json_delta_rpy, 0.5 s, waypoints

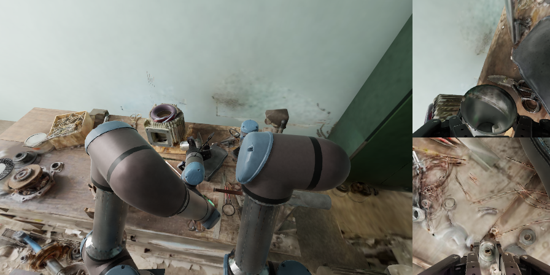R 557 -223 18, 4 -8 -100, 87 50 0, 26. L 599 58 144, 88 6 -47, -44 -25 -86, 66. Camera -56 7 905, 68 -2 -73, -3 -100 0

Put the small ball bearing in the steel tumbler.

{"right": {"position": {"x": 2.7, "y": 51.6, "z": 95.2}, "rotation": {"roll": 9.1, "pitch": -1.3, "yaw": 0.3}, "grip": 0.00}, "left": {"position": {"x": -0.7, "y": 0.4, "z": -0.1}, "rotation": {"roll": -0.3, "pitch": 0.2, "yaw": 0.0}, "grip": 0.30}}
